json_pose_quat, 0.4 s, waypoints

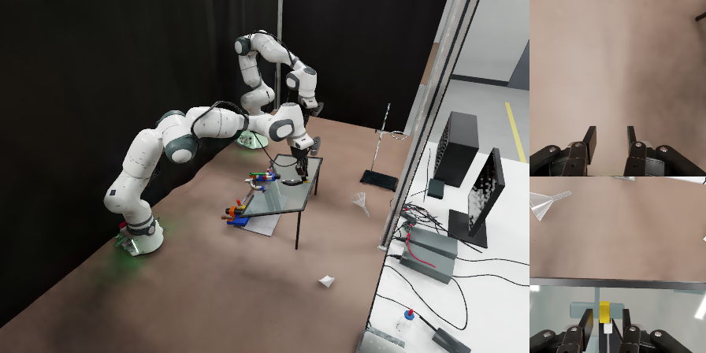R 571 -25 289, 26 2 -96, 18 -98 3, 34. L 375 407 282, -5 1 -100, 4 -100 -1, 36. Camera 954 -1103 1122, -39 70 -60, 88 48 0
{"right": {"position": [0.571, -0.025, 0.289], "rotation": [0.004, 0.987, 0.091, 0.133], "gripper": 0.034}, "left": {"position": [0.375, 0.407, 0.282], "rotation": [0.003, -0.999, -0.019, 0.025], "gripper": 0.036}}

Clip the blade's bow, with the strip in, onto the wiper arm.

{"right": {"position": [0.577, -0.019, 0.271], "rotation": [0.001, 0.987, 0.091, 0.130]}, "left": {"rotation": [0.001, -1.000, -0.017, 0.026]}}
